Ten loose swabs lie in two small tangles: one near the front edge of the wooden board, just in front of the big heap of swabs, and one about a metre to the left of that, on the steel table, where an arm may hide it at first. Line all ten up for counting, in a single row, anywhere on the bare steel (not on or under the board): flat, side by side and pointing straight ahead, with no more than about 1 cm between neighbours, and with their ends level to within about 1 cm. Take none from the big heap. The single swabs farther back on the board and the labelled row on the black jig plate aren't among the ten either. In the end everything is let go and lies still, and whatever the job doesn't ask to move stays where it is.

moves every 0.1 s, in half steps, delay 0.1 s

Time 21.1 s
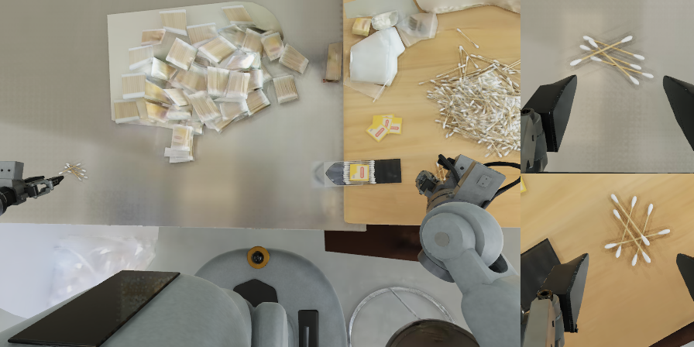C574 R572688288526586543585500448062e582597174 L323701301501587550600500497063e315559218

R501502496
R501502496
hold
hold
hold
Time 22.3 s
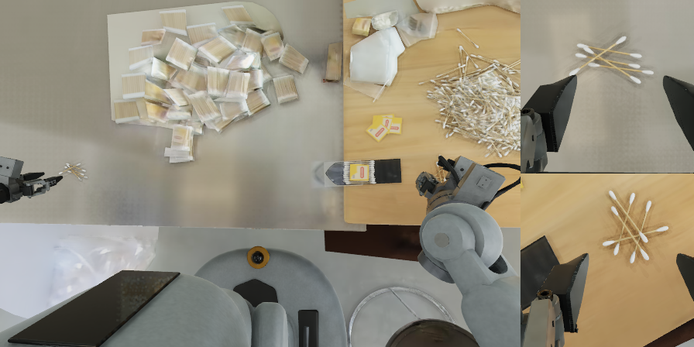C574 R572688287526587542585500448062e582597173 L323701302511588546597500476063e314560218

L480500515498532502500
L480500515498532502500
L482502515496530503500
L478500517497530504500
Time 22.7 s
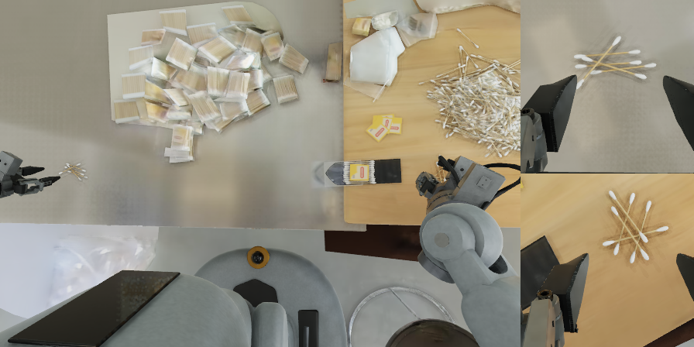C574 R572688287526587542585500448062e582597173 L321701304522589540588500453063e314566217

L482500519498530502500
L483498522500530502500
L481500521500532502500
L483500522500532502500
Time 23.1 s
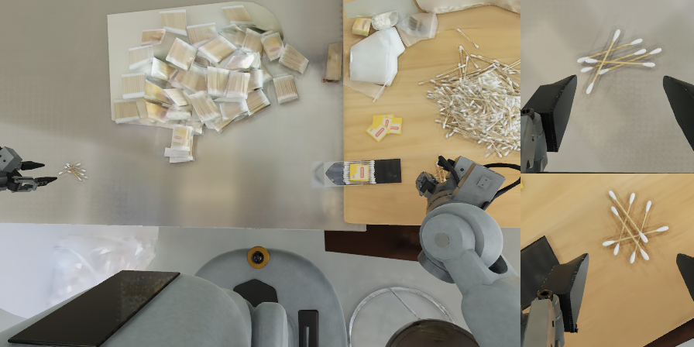C574 R572688287526587542585500448062e582597173 L318703305529591531574499432063e313577215

L483502522501530504500
L487504522501530504500
L490506519500530502500
L492508517500530502500
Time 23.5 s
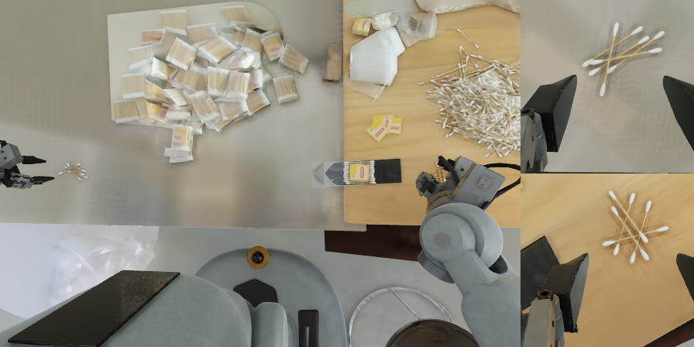C574 R572688287526587542585500448062e582597173 L316705307533592521555499416063e315591216

L491510511500532502500
L495510511500518502500
L495512509
L497512504
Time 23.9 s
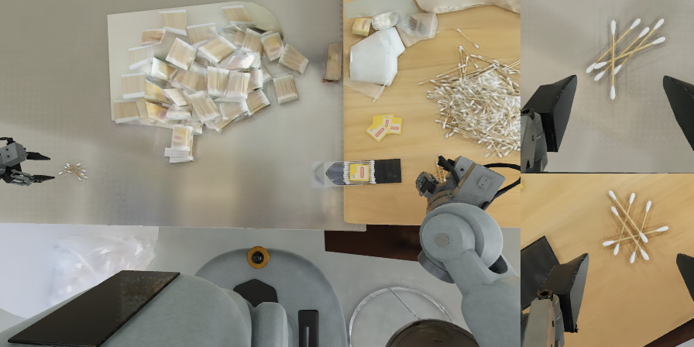C574 R572688287526587542585500448062e582597173 L316707309535592515539500408063e317600220

L499514504
L501512506
L501506506
L501500506
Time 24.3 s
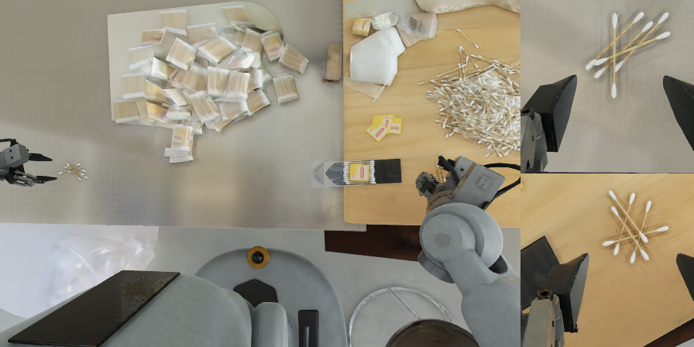C574 R572688287526587542585500448062e582597173 L315710308535593515540499408063e318602221

L499498506
L501498504
hold
hold
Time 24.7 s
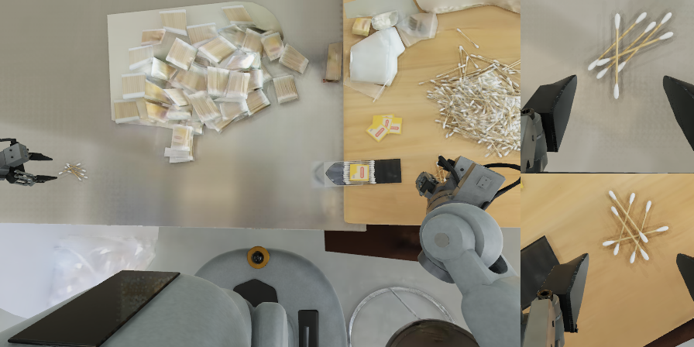C574 R572688287526587542585500448062e582597173 L315710309535593515540500408063e318602221

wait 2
L504512503502500498460
L509524505502500498460
L508530503500500498460
L504524503500500498478
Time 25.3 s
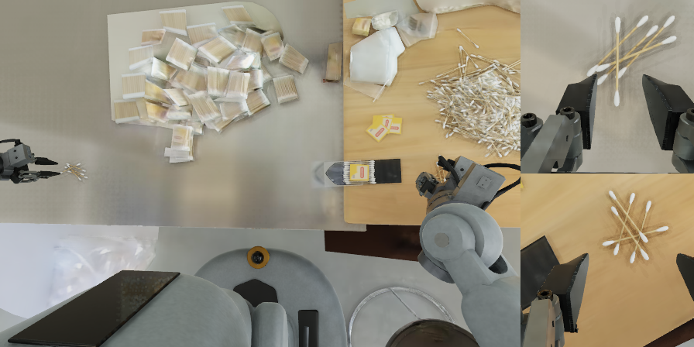C574 R572688287526587542585500448062e582597173 L316712309536592516540500408034e318604222

L498516502502500500489
L496514501
L498516498
L500518498
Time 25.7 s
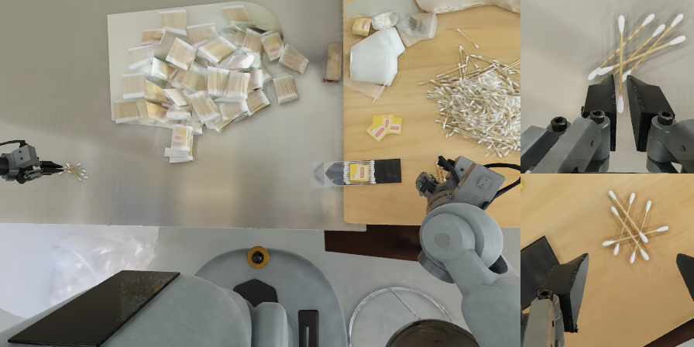C574 R572688287526587542585500448062e582597173 L317716310536592516540501408012e320607223

L500516500
L498514500
L498510500
L498504500
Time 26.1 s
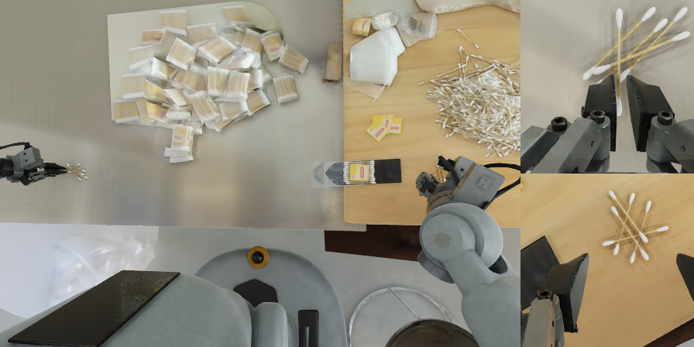C574 R572688287526587542585500448062e582597173 L317719310536592516540501408012e320609224

hold
hold
hold
L498500500500500500493
L498500500500500500493
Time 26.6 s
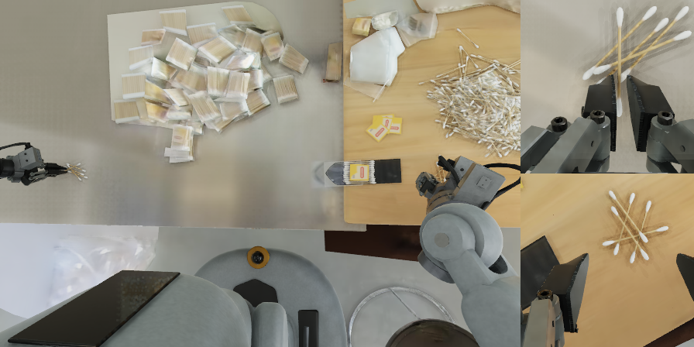C574 R572688287526587542585500448062e582597173 L317720310536592516540501408011e320609224

hold
hold
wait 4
L500482500
L500464500
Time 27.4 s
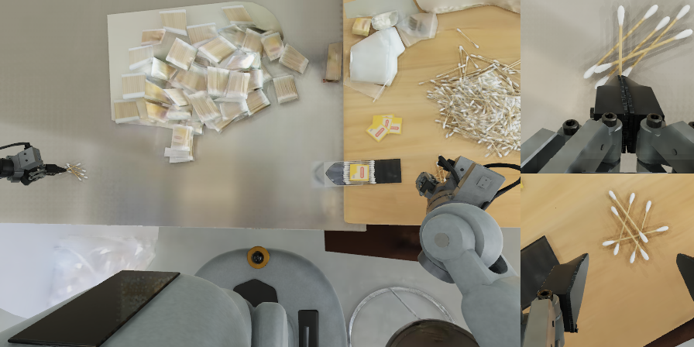C574 R572688287526587542585500448062e582597173 L317719310536592516539501408003e320608224

L498452500
L502454500
L504474499
L504492499
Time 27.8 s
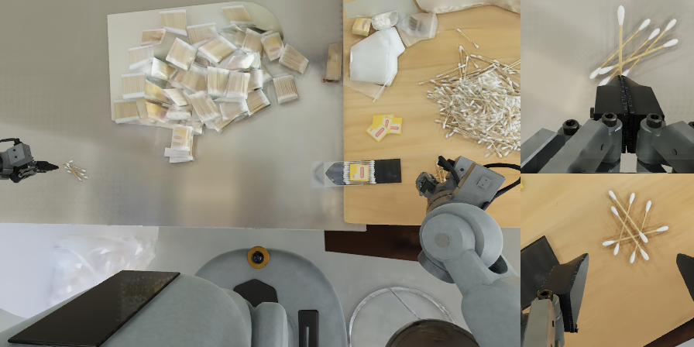C574 R572688287526587542585500448062e582597173 L317711310536592517540501408003e318603222

L502502498
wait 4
R507500505495488505500 L527492490
R511500509489476508500 L554482483
R525500509486474504500e528442527 L572478480500490500500
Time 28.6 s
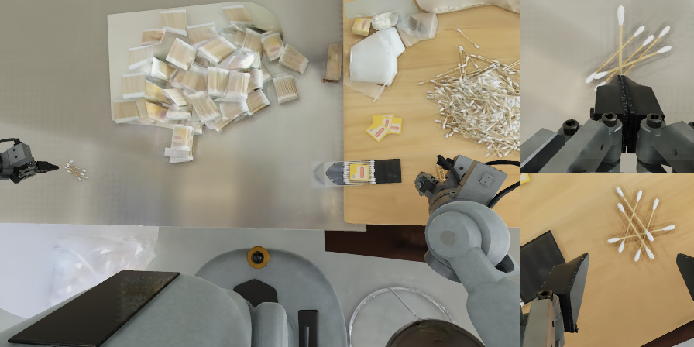C574 R571688288521588542588501453062e583595174 L319710309536592517541501409003e317600220

R525504507486472504500e531434536 L577480484500480498500
R523508505484470504500 L578486479498480498500
R526510501484472502500 L580488483500480500500
R521512503486472502500 L581488485500480500500
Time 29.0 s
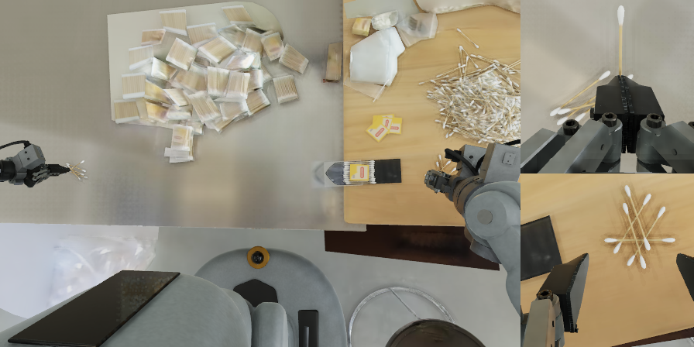C574 R574689289509593536596501473062e588584181 L332706307533592522554501416003e314588215

R516516502486472502500e524438561 L582488483498480498500
R514520498484472500500e526430575 L582490483498478498500
R512522498484472498500 L581492485500478500500
R510528499490484499500 L581494485500480500500
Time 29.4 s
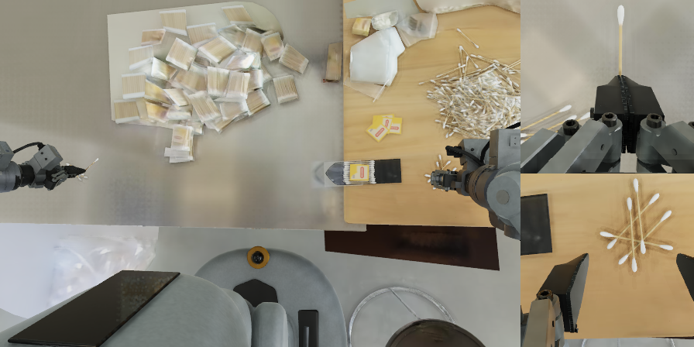C574 R576692290501596528600501494062e592575192 L347704305528592528569501427003e313579215

R510536497496496499500 L583494485500480498500
R507524493 L579492489500478498500
R503512492 L579494489500478498500
R504502497 L584494491500478498500
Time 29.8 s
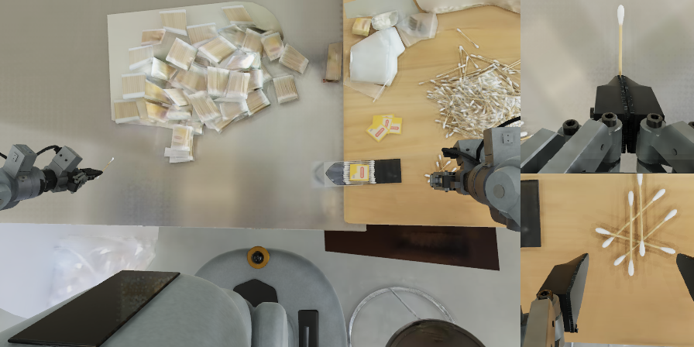C574 R577697290500597525600501498062e594572198 L359703303523592532579501439004e313578215

L584494491500478498500
L582494495502478498500
L580494497502478498500
L580494497500478498500
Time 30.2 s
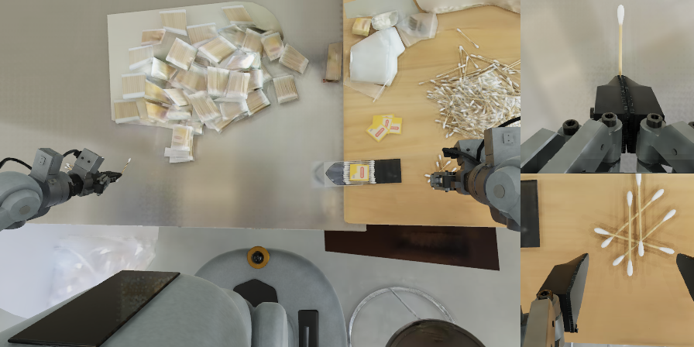C574 R577697290500597525600500498062e594572198 L375703301517592535590501456004e315590213

L581494499502476498500
L579494502502476500500
L579496500502478498500e534586516
L579496502502478498500e536578527
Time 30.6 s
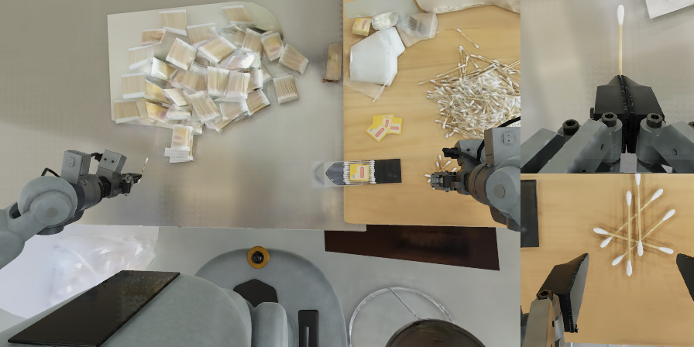C574 R577697290500597525600500498062e594572198 L390704300510592537596501473004e321610212

L573498502502476500500
L579500502502476498500
L575502500502476498500e557578535
L575504502502484498500e551558546
